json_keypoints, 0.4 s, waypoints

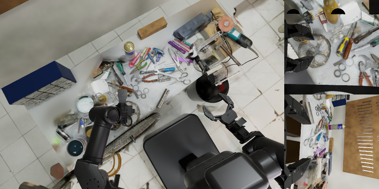R 268 -241 155, 95 13 -28, 15 -99 3, 108. L 439 223 81, 2 7 -100, -51 -86 -7, 58. Camera 397 134 1110, 8 -5 -100, -49 -87 0
{"right": {"points": [153.8, -257.3, 188.3, 258.5, -177.9, 153.3, 277.3, -304.3, 156.6]}, "left": {"points": [437.0, 214.2, 200.7, 419.3, 189.2, 78.3, 458.7, 256.1, 83.7]}}

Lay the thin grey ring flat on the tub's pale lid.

{"left": {"points": [481.3, 63.3, 195.3, 453.4, 44.8, 74.5, 513.9, 84.7, 76.2]}}
